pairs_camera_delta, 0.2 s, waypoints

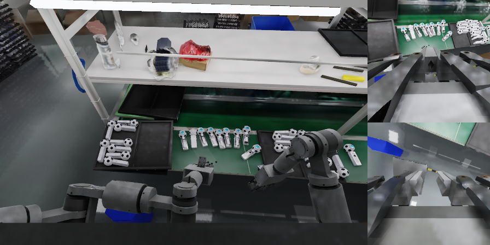R 307 273 730, 0 61 79, 97 -17 14, 29. L 95 189 755, 27 8 96, 96 9 -27, 0. Base. Camera 1229, 0 -62 -79

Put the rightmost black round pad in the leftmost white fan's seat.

R: position x=+0 y=+0 z=+0 grip=-1 | L: position x=+0 y=+0 z=+0 | base forward=+10 left=+1 turn_left=+0.2
